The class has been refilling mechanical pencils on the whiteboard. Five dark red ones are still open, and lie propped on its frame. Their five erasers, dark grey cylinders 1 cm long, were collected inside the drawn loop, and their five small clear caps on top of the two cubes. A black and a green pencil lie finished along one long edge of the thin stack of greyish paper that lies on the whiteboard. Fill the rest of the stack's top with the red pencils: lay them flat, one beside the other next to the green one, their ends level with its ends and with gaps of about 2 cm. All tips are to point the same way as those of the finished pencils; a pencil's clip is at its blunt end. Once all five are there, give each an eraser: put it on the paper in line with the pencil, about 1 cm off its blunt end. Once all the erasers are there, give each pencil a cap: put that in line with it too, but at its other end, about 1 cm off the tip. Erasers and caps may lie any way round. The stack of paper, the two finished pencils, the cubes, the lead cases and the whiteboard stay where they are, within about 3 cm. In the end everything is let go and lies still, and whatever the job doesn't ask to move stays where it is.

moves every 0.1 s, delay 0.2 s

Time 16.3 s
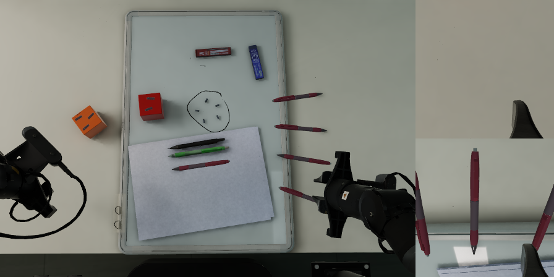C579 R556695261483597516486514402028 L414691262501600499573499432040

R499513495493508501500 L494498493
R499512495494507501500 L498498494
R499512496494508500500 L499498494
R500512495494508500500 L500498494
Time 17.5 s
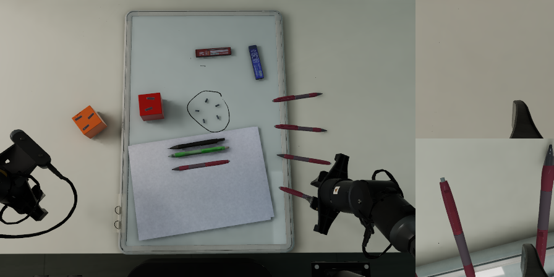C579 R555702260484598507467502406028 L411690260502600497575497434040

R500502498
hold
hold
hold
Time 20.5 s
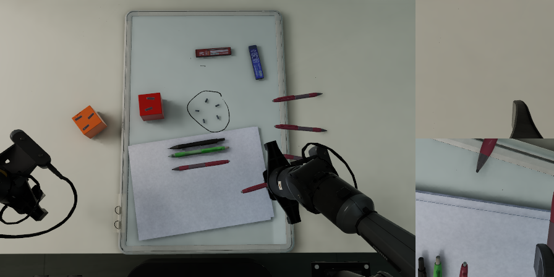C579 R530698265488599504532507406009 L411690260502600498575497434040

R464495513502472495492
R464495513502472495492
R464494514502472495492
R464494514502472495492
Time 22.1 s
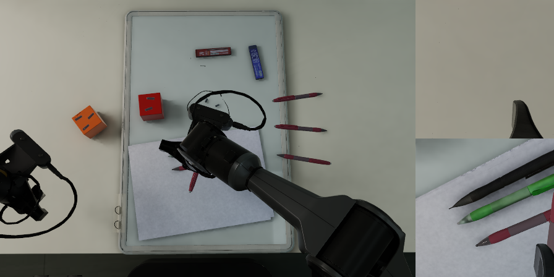C579 R494698275498600499595502470009 L411690260502600498575497434040

R501493505503426498492
R501493505503426499492
R501494505503426499492
R501494506503426499492
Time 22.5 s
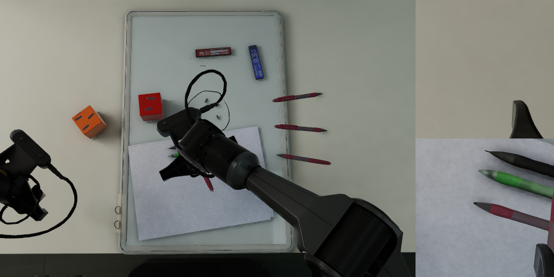C579 R494698274499600499584501554009 L411690260502600498575497434040

R500494506502426499492
R500493505502426499492
R500496505502450499492
R500499504501473500492
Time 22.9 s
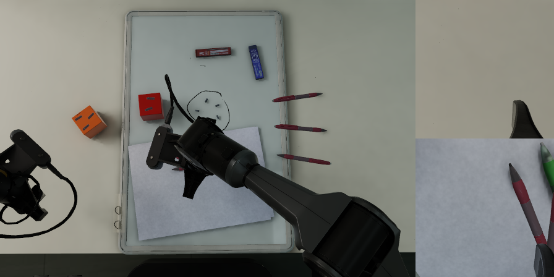C579 R494698275500600500517500598009 L411690260502600498575497434040

R499502504501492500492
R499503505
R499503505
R499501505
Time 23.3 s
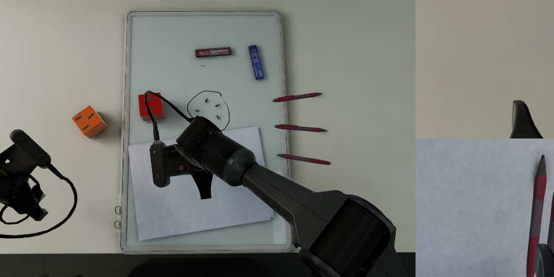C579 R495699275501600499485501599009 L411690260502600497575497434040

R499499504
R500497504
R500497504
R500497504
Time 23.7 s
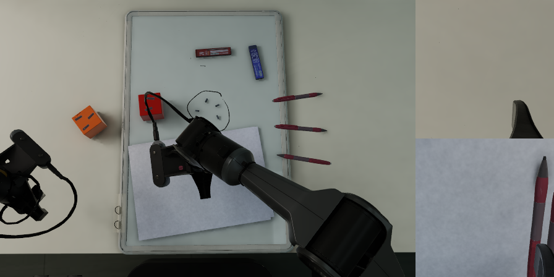C579 R495700275501600499485501599009 L411690260502600498575497434040

R500497504
R500497503
R500497503
R500497503
R500498502
R500498502
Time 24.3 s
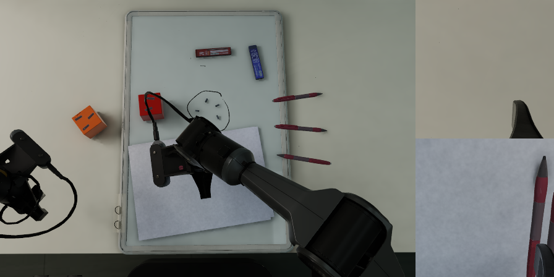C579 R495700275501600499485501599009 L411690260502600498575497434040

R499498501
R499498501
R500498501
R500498501
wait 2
R500507493
R501515487
R502516486
R502517484
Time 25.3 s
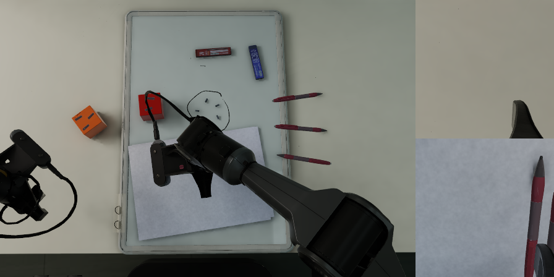C579 R495701275500600500484500599009 L411690260502600498575497434040

R501515485
R502515486
R502513488
R501512491
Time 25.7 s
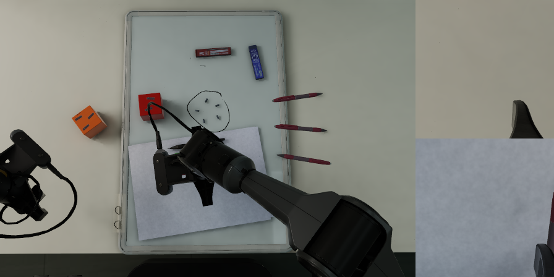C579 R495705272500600500484500599009 L411690260502600498575497434040

R501511493
R501512494
R502512494
R503513494
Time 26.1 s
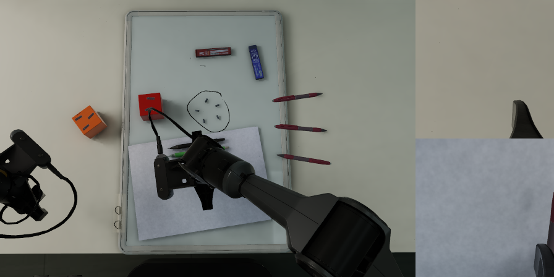C579 R495707270499600501485499599009 L411690260502600498575497434040

R503514494
R503514494
R503512494
R503510494
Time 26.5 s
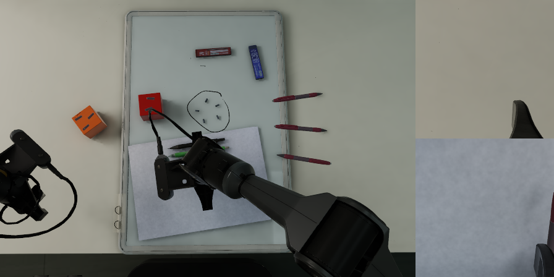C579 R495709270498600502485498599009 L411690260502600498575497434040

R503509494
R503509494
R503508494
R502505496
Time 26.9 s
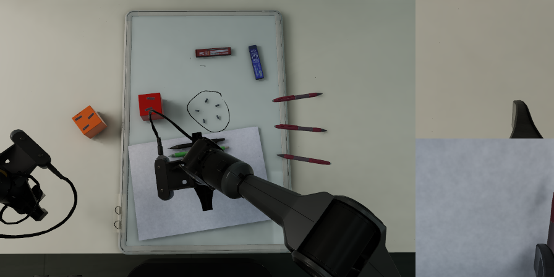C579 R495710270499600501485499599009 L411690260502600498575497434040

R501502499
hold
hold
hold
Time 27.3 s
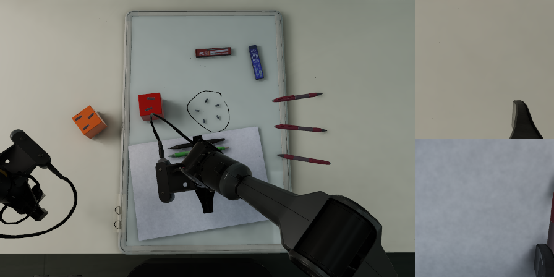C579 R496712269501600500485500599009 L411690260502600498575497434040

R500498500500499501514
R500497500500499501514
R500486500500500500511
R500474501
R512471503500502502500
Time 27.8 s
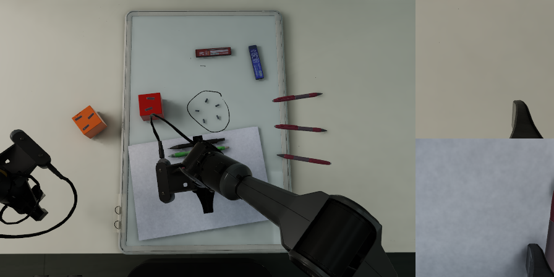C579 R496712269501600500484500599021 L411690260502600498575497434040

R523471506500503503500
R534479508500505503506
R541487508499506503506
R541492507499506504500
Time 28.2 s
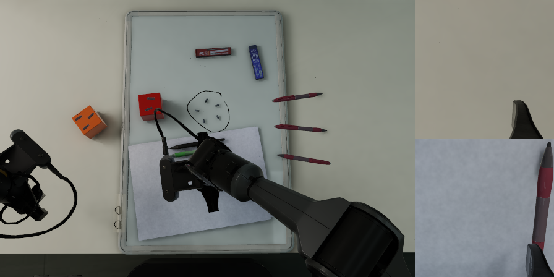C579 R500705270499600502486498599022 L411690260502600498575497434040

R539494508500506505500
R538494509501506505500
R538495509501506505500
R538495509501505505500
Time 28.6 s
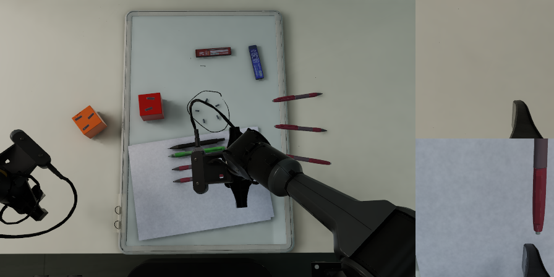C579 R514703272498600500492500600026 L411690260502600498575497434040

R538495509500505505500
R538495509500505505500
R538495509501506505500
R538495509501506505500
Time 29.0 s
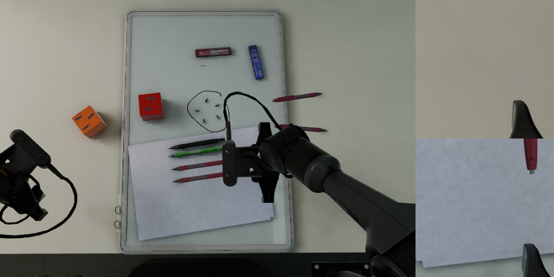C579 R528703274494600500498500600026 L411690260502600498575497434040

R538496509501506505500
R537496509501505504500
R533497508501505504500
R526497506501504503500
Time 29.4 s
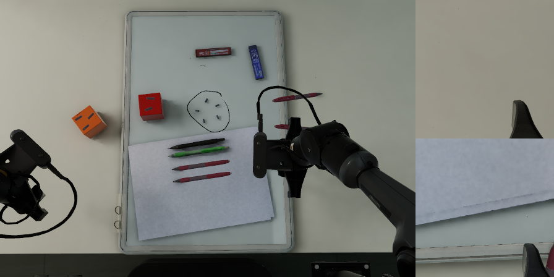C579 R541703277490600500505500600026 L411690260502600498575497434040

R521497505501503503500
R517497505501503503500
R515498504501503503500
R512498503501503503500
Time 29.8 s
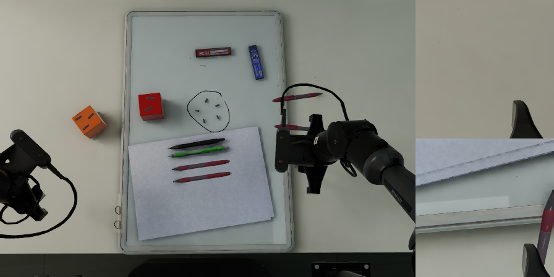C579 R550703278488599501508500600026 L411690260502600498575497434040

R508498502500502503500
R505500502500502502500
R503503501
R502505501
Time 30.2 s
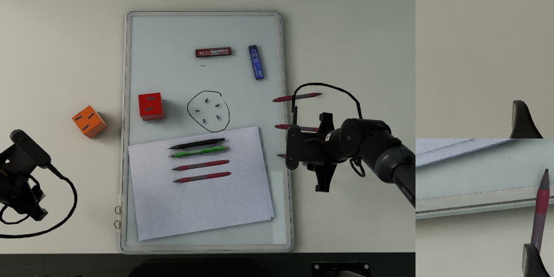C579 R554703279487599501510500599026 L411690260502600498575497434040

R502508500500502502500
R501507499
R501504499
R500502499
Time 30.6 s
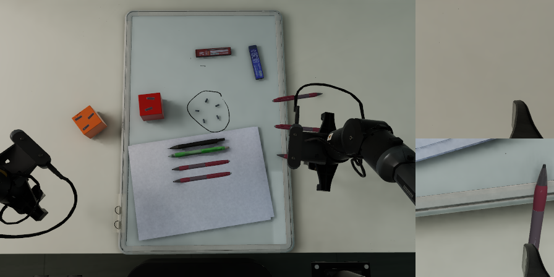C579 R555705280486599502511499599026 L411690260502600498575497434040

hold
hold
hold
hold
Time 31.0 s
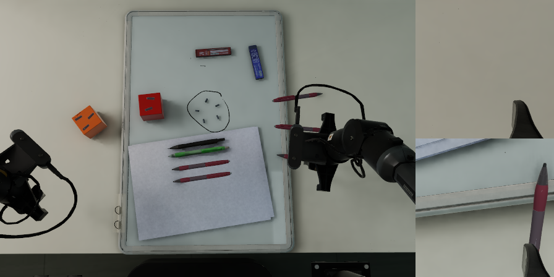C579 R555705280486599503511499599026 L411690260502600498575497434040

hold
hold
hold
R500510500
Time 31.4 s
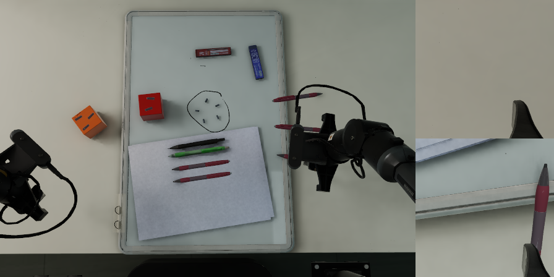C579 R555705280485599502512500599026 L411690260502600498575497434040

R500521501
R500524501
R501522502
R500516502
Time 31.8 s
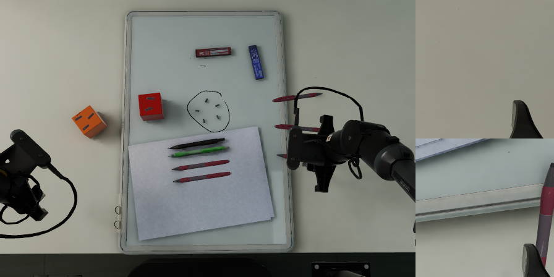C579 R555709279485599501512501599026 L411690260502600498575497434040

R500512502
R500507501
R500504501
R500500500500500500473
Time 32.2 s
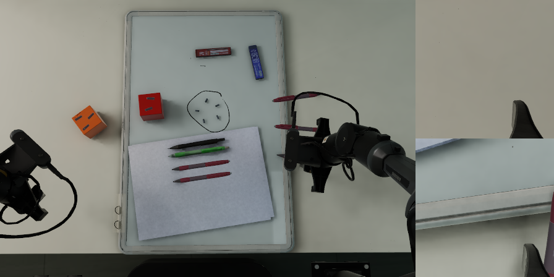C579 R555715280485599502512500599026 L411690260502600498575497434040

R500498500500500500473
R500487500500500500487
R500476501500500500492
R492468498501499499492
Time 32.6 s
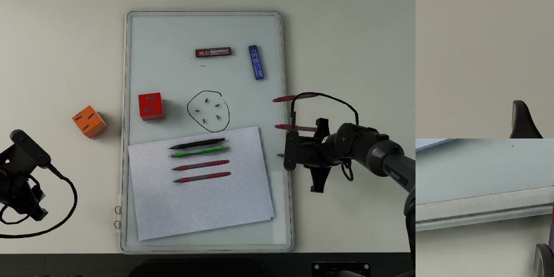C579 R555715280485599502512500599009 L411690260502600498575497434040

R485464496501496498492
R474471494501495497492
R466478492501494497492
R462486491501494497492
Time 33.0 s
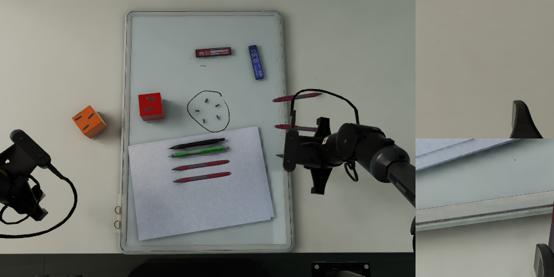C579 R552708278485599501512500599009 L411690260502600498575497434040

R461489491502494497492
R460491491502494497492
R460492491502495497492
R460492492502495497492
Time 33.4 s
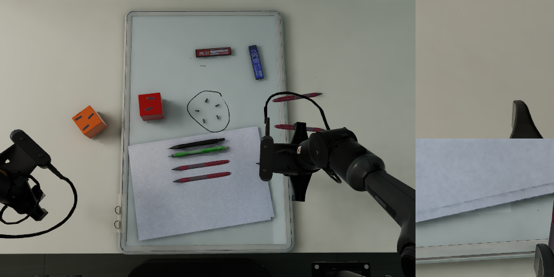C579 R540705274488599500505501600009 L411690260502600498575497434040

R460494491502495496492
R460496490501494496492
R460497489501494496492
R461497489501494496492
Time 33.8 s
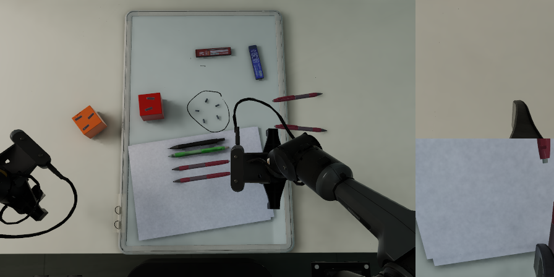C579 R527704270491600501500499600009 L411690260502600498575497434040

R460497489501495496492
R460497489501495497492
R460497489501495497492
R462499490501495497492
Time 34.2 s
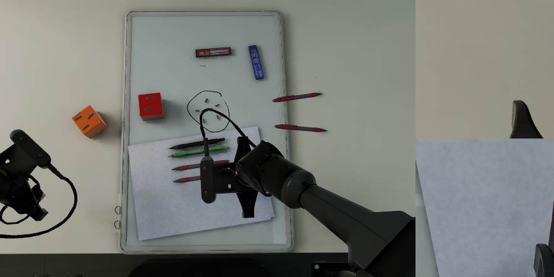C579 R514704266494600500493499600009 L411690260502600498575497434040

R466500491501495497492
R473500493501496497492
R480503495501496497492
R485506497501497498492
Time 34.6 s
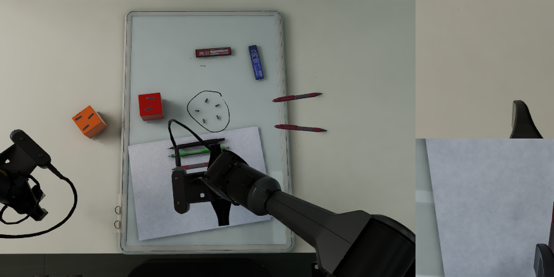C579 R502705262497600500488500599009 L411690260502600498575497434040

R488507499501497498492
R490506500501498499492
R492504502
R494504503
